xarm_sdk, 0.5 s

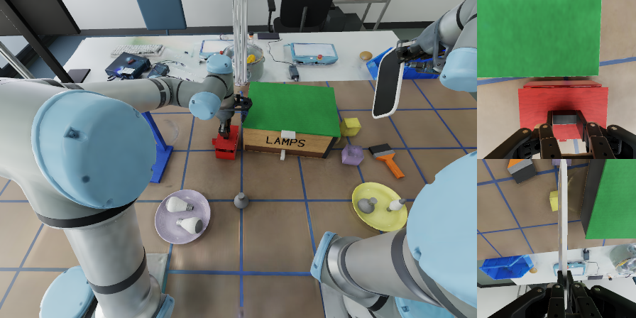R 591 -474 388, 61 -8 -79, 14 99 0, 7. L 563 66 94, 0 0 -100, -99 14 0, 34. Camera 1 -5 750, 55 3 -83, 1 -100 -2
right.set_servo_cartesian([590.5, -473.7, 388.1, 179.8, 37.9, 171.8])
right.set_gripper_position(70)
left.set_servo_cartesian([563.0, 65.7, 93.8, -179.8, 0.1, -98.3])
left.set_gripper_position(329)

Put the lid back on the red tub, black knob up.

right.set_servo_cartesian([590.7, -473.8, 387.8, 179.8, 37.9, 171.8])
right.set_gripper_position(2)
left.set_servo_cartesian([561.9, 65.4, 85.7, -179.9, 0.1, -98.2])
left.set_gripper_position(3)
